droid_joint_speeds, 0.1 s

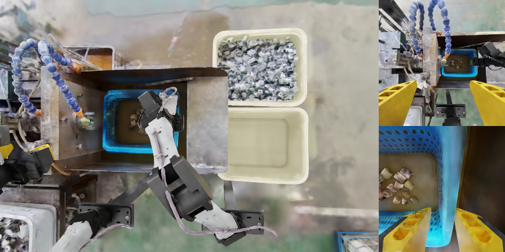R joints 33 134 85 -42 1 34, 342 -7 110, -1 -1 -100, -2 -100 1, 37. L joints 12 76 99 -83 6 12, 274 273 500, 50 1 -87, -1 -100 -2, 94. Camera 330 -191 1022, 0 13 -99, 0 -99 -13

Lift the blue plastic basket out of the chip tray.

[0.00, 0.19, -0.04, 0.24, 0.00, 0.00, 0.61, 0.00, 0.00, 0.00, 0.00, 0.00, 0.00, 0.00]
